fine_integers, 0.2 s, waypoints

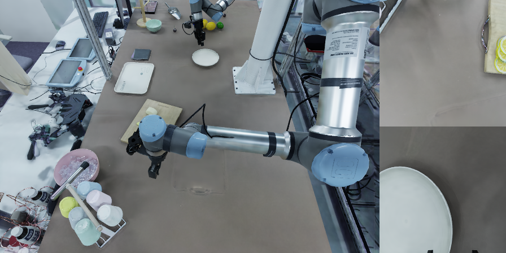R 354 -328 65, -17 31 -93, 46 -81 -36, 47. L 518 742 226, 6 -12 -99, -23 -97 10, 88. Camera 380 1120 1014, 3 -58 -81, -100 -4 0
35433,-32815,6513,-26951,-7086,1291,4712,51789,74247,22552,30058,-3406,1148,8780

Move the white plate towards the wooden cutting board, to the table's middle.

36506,-31462,5004,-26962,-7096,1203,4477,51790,74246,22553,30058,-3406,1148,8780
